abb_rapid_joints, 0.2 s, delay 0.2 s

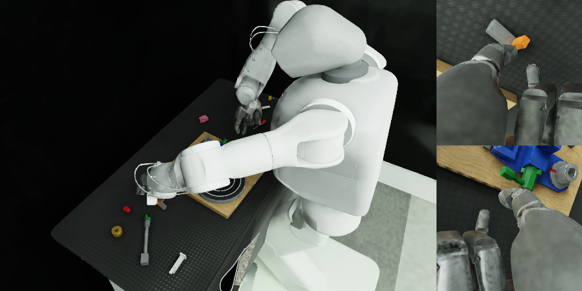R joints 123 -8 -80 97 65 -20 -28, 370 -137 88, -5 66 -75, 36 71 60, 24, tips -42 -80 196, -38 -109 194, -21 -77 97, -3 -80 91, 17 -87 79. L joints 90 -44 -41 70 -100 -10 -5, 498 316 53, 2 16 -99, 98 -20 -1, 23, tips -42 85 193, -41 114 194, -20 80 101, 0 82 92, 19 85 84. Camera -75 837 1086, 35 -61 -71, -86 -51 1
T_ROB_R: MoveAbsJ [122.9,-8.4,-79.6,96.5,65.2,-19.8,-28.4], vmax, fine, tool0;
T_ROB_R: g_MoveTo 24.2;
T_ROB_R: Set_thumb [-42.1,-79.9,195.7];
T_ROB_R: Set_index [-38.1,-109.3,194.1];
T_ROB_R: Set_middle [-21.4,-76.7,97.0];
T_ROB_R: Set_ring [-2.9,-80.1,91.3];
T_ROB_R: Set_little [17.1,-86.7,79.3];
T_ROB_L: MoveAbsJ [90.2,-43.9,-41.1,70.2,-100.1,-9.6,-5.2], vmax, fine, tool0;
T_ROB_L: g_MoveTo 23.0;
T_ROB_L: Set_thumb [-42.4,85.0,193.5];
T_ROB_L: Set_index [-41.5,114.4,193.8];
T_ROB_L: Set_middle [-20.3,79.7,100.5];
T_ROB_L: Set_ring [0.0,81.8,91.6];
T_ROB_L: Set_little [18.9,85.5,83.9];

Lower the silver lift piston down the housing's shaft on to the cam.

T_ROB_R: MoveAbsJ [122.9,-8.2,-79.8,96.5,65.4,-19.6,-28.4], vmax, fine, tool0;
T_ROB_R: g_MoveTo 26.0;
T_ROB_R: Set_index [-38.1,-109.2,194.1];
T_ROB_L: MoveAbsJ [87.0,-42.3,-40.8,67.1,-99.5,-12.1,-6.0], vmax, fine, tool0;
T_ROB_L: g_MoveTo 22.0;
